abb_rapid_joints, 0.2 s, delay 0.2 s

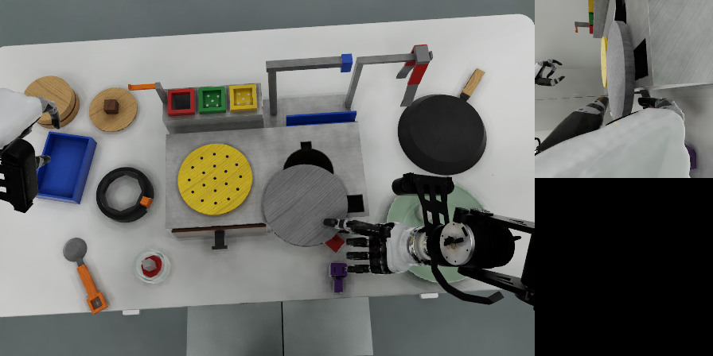R joints 67 -46 -3 114 47 -37 -19, 315 -90 71, 38 89 -25, -6 -24 -97, 35, tips -1 121 194, 1 175 211, -15 120 159, -37 126 154, -58 132 150. L joints -84 75 -4 -97 81 -28 3, 429 315 217, 4 -19 -98, 96 -26 9, 41, tips 5 99 200, 7 173 213, 18 115 159, 40 119 155, 62 123 151. Camera 150 -4 866, 30 1 -95, -5 -100 -3
T_ROB_R: MoveAbsJ [66.7,-46.2,-2.9,113.9,46.8,-36.9,-19.3], vmax, fine, tool0;
T_ROB_R: g_MoveTo 35.1;
T_ROB_R: Set_thumb [-0.6,120.9,194.1];
T_ROB_R: Set_index [0.7,174.5,210.8];
T_ROB_R: Set_middle [-15.4,120.4,159.3];
T_ROB_R: Set_ring [-37.0,126.1,154.3];
T_ROB_R: Set_little [-58.4,132.2,150.3];
T_ROB_L: MoveAbsJ [-84.3,75.3,-3.9,-96.8,80.8,-27.9,2.8], vmax, fine, tool0;
T_ROB_L: g_MoveTo 41.5;
T_ROB_L: Set_thumb [5.0,98.5,199.7];
T_ROB_L: Set_index [6.6,173.1,212.6];
T_ROB_L: Set_middle [18.3,114.7,159.2];
T_ROB_L: Set_ring [40.5,119.3,155.2];
T_ROB_L: Set_little [62.3,123.1,151.0];

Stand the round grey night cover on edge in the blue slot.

T_ROB_R: MoveAbsJ [69.2,-44.6,-5.4,113.1,49.1,-36.3,-17.7], vmax, fine, tool0;
T_ROB_R: g_MoveTo 0.0;
T_ROB_R: Set_thumb [-0.7,129.7,190.8];
T_ROB_R: Set_index [-1.0,162.7,210.4];
T_ROB_L: g_MoveTo 39.5;
T_ROB_L: Set_thumb [4.9,98.4,199.7];
T_ROB_L: Set_index [6.6,173.3,212.6];
